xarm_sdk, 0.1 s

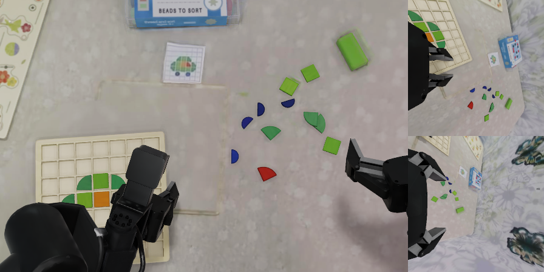R 358 -222 225, 80 14 -58, 17 -99 -1, 107. L 305 110 58, 53 -21 -82, -36 -93 1, 36. Camera 154 34 1085, 22 0 -97, 1 -100 0
right.set_servo_cartesian([357.5, -221.7, 225.0, -179.1, -54.6, 8.9])
right.set_gripper_position(850)
left.set_servo_cartesian([304.6, 110.5, 57.7, 179.5, -34.4, -20.6])
left.set_gripper_position(285)

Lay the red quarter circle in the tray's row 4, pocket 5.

left.set_servo_cartesian([321.0, 41.5, 60.0, 180.3, -35.2, -38.1])
left.set_gripper_position(283)
